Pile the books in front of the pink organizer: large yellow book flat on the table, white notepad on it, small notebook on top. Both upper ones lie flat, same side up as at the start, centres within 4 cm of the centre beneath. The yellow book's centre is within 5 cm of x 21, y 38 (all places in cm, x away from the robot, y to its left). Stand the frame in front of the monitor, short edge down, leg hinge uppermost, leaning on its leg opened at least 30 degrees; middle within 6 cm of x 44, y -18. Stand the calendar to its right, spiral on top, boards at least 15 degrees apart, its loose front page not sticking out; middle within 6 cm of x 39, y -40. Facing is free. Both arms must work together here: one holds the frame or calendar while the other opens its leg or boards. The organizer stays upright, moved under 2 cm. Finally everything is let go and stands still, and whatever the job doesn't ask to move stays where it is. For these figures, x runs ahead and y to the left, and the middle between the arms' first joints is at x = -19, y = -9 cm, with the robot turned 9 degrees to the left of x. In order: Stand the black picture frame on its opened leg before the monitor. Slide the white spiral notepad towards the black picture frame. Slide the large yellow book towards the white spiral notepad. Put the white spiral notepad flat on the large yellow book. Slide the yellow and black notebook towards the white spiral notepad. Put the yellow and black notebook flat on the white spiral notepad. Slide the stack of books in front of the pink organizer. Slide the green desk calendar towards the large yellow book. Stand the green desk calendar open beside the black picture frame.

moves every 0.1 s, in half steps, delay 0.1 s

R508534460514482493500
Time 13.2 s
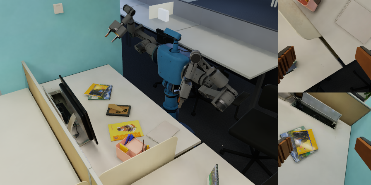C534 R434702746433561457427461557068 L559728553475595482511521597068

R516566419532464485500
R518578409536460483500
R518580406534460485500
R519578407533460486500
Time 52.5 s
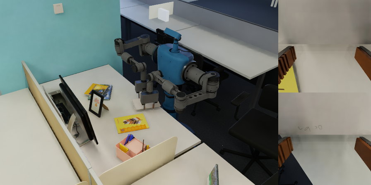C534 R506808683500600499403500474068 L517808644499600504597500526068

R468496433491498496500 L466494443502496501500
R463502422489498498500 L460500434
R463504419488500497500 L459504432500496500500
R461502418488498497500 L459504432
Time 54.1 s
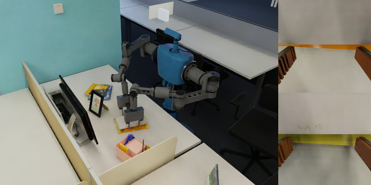C534 R476810628508597476405500469068 L489808590500600500595500531068

R502498497 L499500509
R502498497 L499502509
R501498496 L499502509
R501498496 L498500506
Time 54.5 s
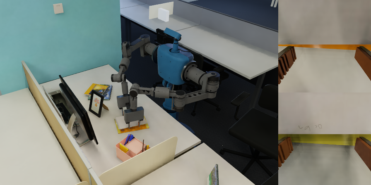C534 R476810628508597476405500469068 L489808590500600500595500531068

R503506492 L500508507
R504512491 L499516509
R503514492 L499516509
R503514492 L499516509
R502506501 L502510501
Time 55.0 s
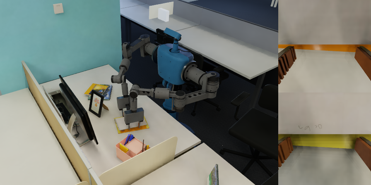C534 R476813628508597476405500469068 L489811589500600499595501531068

R498500511 L504502493
R493498514 L504500486
R492498519 L505500482
R495500511 L502500489
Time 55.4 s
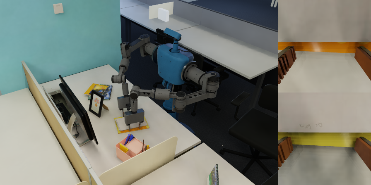C534 R477813629509596474405500469068 L490812589499600501595500531068

hold
hold
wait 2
R495468511500502500500 L507468500500498500500
R487438523500506500500 L514438500501496498500
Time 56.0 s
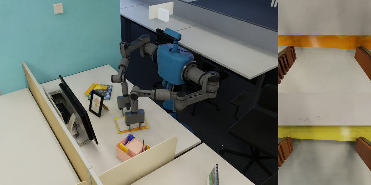C534 R476813630509596474405500470068 L490812588499600501595500531068

R461448544502524501500 L529448536499490497500
R440466564502538501500 L541468576499482497500
R423480578504548501500 L553482601501480498500
R411486585504554501500 L558488611501478498500
